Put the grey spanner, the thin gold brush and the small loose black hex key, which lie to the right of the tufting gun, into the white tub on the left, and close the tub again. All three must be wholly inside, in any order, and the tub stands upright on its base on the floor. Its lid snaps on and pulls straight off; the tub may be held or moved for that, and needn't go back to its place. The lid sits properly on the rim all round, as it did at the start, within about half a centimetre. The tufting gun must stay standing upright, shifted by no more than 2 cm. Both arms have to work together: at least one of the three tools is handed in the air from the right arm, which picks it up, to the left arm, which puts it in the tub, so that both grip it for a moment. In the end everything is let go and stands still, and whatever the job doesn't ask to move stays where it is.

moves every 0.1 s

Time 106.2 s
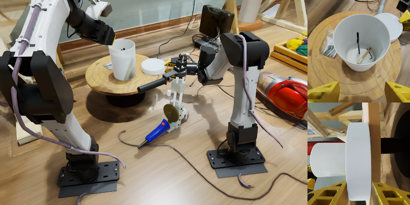C542 R512618444401501512501600496024 L458570414535571561587499451046

hold
hold
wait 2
R500494500
R500489500
R501480499
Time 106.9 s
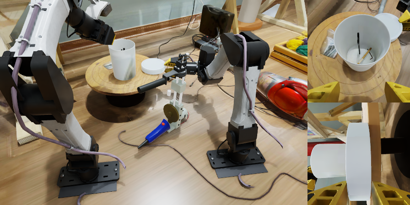C542 R512617444401502512501600494024 L458570414535571561587499451046

R503472498
R506459498504500500500
R508446499506500500500
R511431497509497499500
R515423496510496499500
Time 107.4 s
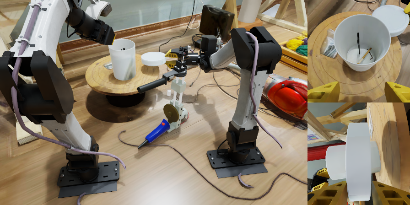C542 R513608444401506511504599485024 L458570414535571561587499451046

R510420489512494498500
R501420480513492498500
R488425472515491499500
R480429468516492499500
R471448473513493500500
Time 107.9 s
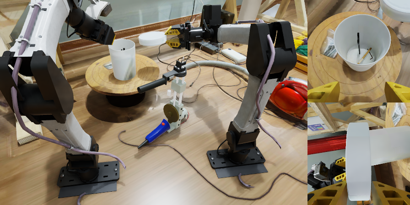C542 R510579438401511503511599488024 L458570414535571561587499451046

R471465483511497501500
R476480493507500501500
R481486497503502501500
R488487499
R490490500
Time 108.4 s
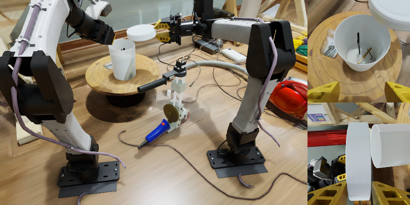C542 R501573435401511502511599495024 L458570414535571561587499451046

R490492501
R490492501
R490493501
R491495502
R490495502
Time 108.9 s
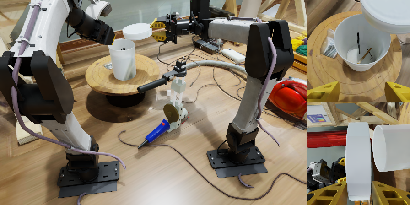C542 R497572435401511502511599495024 L458570414535571561587499451046

R490495501
R493495501
R497495501
R499494502
R499495502
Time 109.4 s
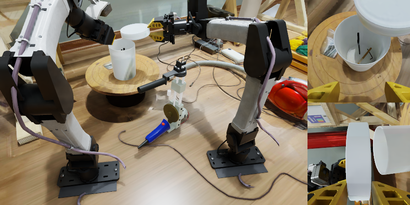C542 R495572435401511503511599495024 L458570414535571561587499451046

R499495501
R499495501
R500496500
R500497500
hold
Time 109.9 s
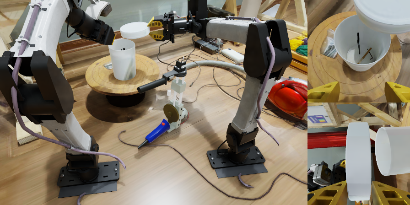C542 R495571436401510503510599496024 L458570414535571561587499451046

hold
hold
R489501498500499500500
R479503496
R472505495500498499500
R473507497
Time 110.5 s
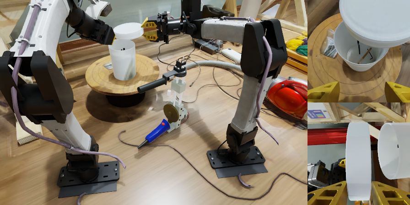C542 R489571434400510499510599497024 L458570414535571561587499451046

R478506500
R488504502
R491504502
R492505502
R490506501
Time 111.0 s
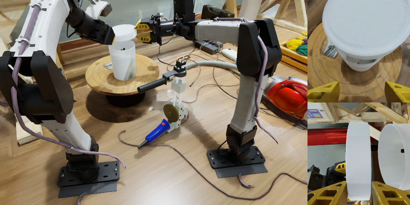C542 R482573433401510499510599497024 L458570414535571561587499451046

R492508500
R494509501
R496510501
R497514501
R498516501
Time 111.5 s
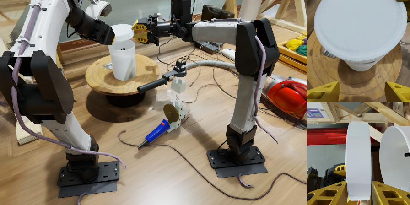C542 R480573433400509500509600499024 L458570414535571561587499451046

R499517501497500498500
R499518500496500498500
R500517500496500498500
R500517499496500497500
R500516499496500497500
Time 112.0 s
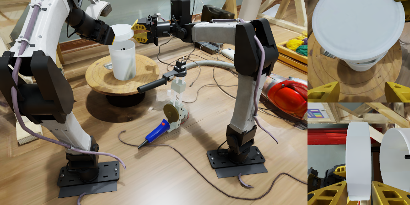C542 R479573434400509500509600499024 L458570414535571561587499451046

R500516499496500497500
R500515499497500498500
R500510499
R500505500
R500500500
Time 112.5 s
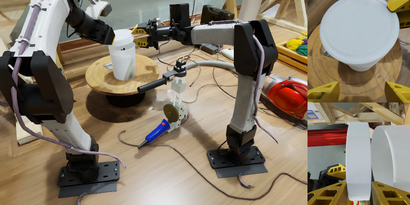C542 R479577433401511499511599496024 L458570414535571561587499451046

hold
R500503500
R500507500
R500509500
R500509500
R501507500
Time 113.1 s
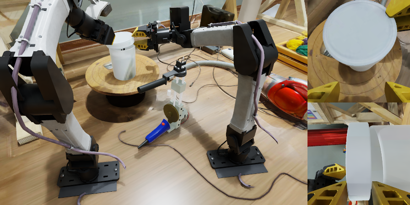C542 R479580433401511500511599496024 L458570414535571561587499451046

R501505501
R503503501
R506502501
R508503501
R510503501
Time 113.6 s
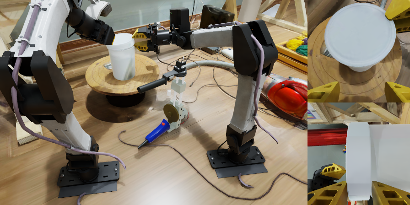C542 R480582433401511500511599496024 L458570414535571561587499451046

R510502500
R511498500
R509495500
R508497500
R508498500
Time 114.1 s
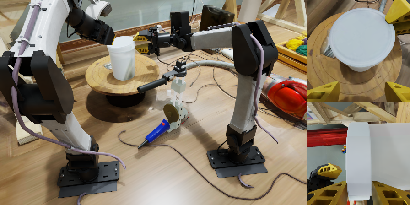C542 R480584433401511499511599495024 L458570414535571561587499451046

R508499500
R508498500
R508498500
R508498500
R508498500
R508498500
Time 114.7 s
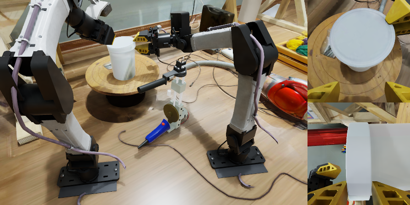C542 R480584433401511499511599496024 L458570414535571561587499451046

R508498500
R506497500
R504497500
R502498500
R501497500
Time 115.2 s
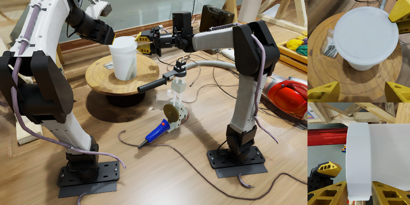C542 R482584433401511499511599496024 L458570414535571561587499451046

R500497500
R500497500
R500498500
R500498500
R500498500
R500498500
R500498500
R500498500
R500498500
R500498500500500500514
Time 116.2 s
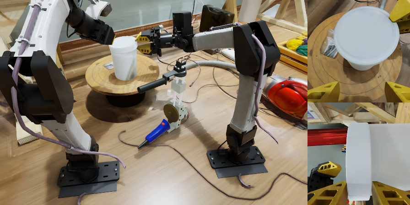C542 R482584433401511499511599496027 L458570414535571561587499451046

R500498500500500500510
R500497500
R499497500
R499497500
R499497500
R499497500
R499497500
R499497500
R505497500
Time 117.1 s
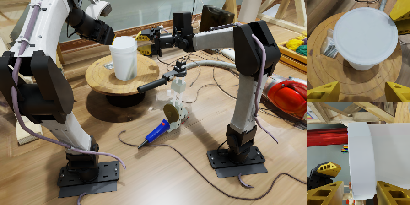C542 R483585433401511499511599495034 L458570414535571561587499451046

R510497500
R516500501501500500507
R518505499500499500507
R516511497
R513515495498497499511
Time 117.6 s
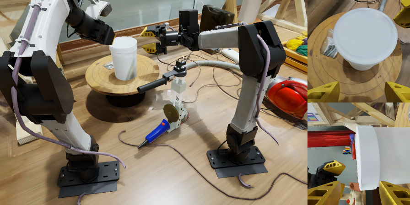C542 R488583434401510502510599497043 L458570414535571561587499451046

R510515495498497499511
R510513495498497499506
R510512495
R510512495
R509512495
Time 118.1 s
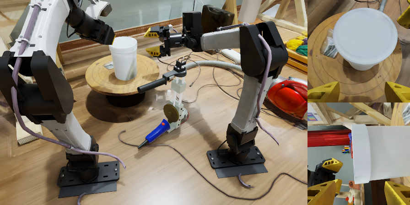C542 R492584434401510502510599497052 L458570414535571561587499451046

R507512495
R504510495
R503509495
R502509495
R502509495
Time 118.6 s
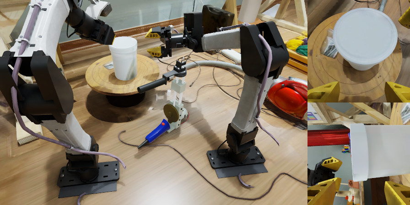C542 R493585434401510501510599497052 L458570414535571561587499451046

R502509496
R501507497
R501504498
R500503499
R500502500
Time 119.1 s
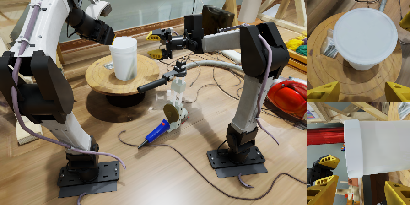C542 R493587433401511499511599496052 L458570414535571561587499451046

hold
hold
L508501513497500501500
L516502525494500503500
L515503523495499503500
L516506524494498503500
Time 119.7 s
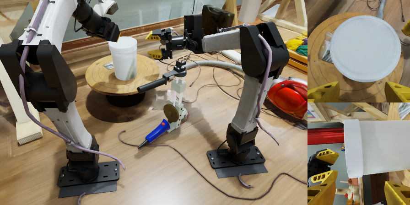C542 R493587433401511499511599496052 L462571421533575557587499450046

L517503527494498503500
L517502526495498503500
L514512524493498504500
L512515520492498504500
L510515515494499503500
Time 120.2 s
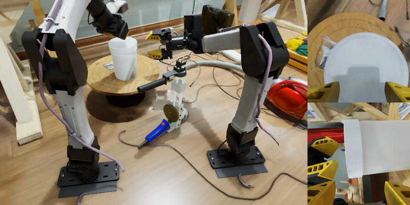C542 R493587433401511499511599496052 L467574431529582550587499451046

L507517510496499502500
L504518503
L504521500
L502530492
L501536487
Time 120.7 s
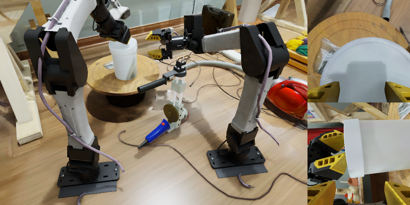C542 R493587433401511499511599496052 L468579434528580553587501451046

L500545487495500501500
L500555485491500501500
L500553487487500502500
L500550487485500502500
L501535490483500503500
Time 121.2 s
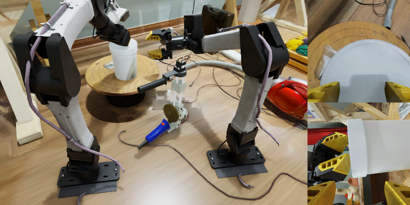C542 R493587433401511499511599496052 L468580433530573561588504452046

L502522492483501503500
L503508496484501503500
L505491502488501502500
L501484496496500500511
L498478492505500498511
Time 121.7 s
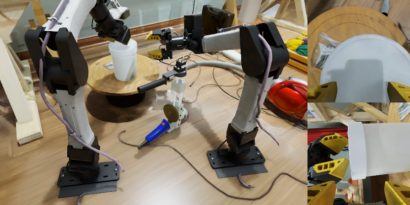C542 R493587433401511499511599496052 L467579431527583548588499452054

L493484480510500495530
L492488472512501494525
L491494469510501494511
L496499474508503494500
L499504481505503495500
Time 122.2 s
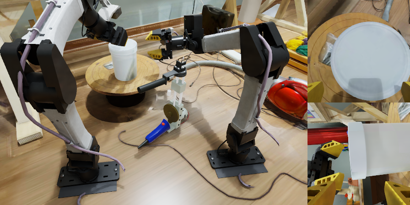C542 R493587433401511499511599496052 L463575423530574560589501454081

L500505484503503495513
L501503486503503496513
L501501487504503496507
L501500487504503496500
L501501487504503496500
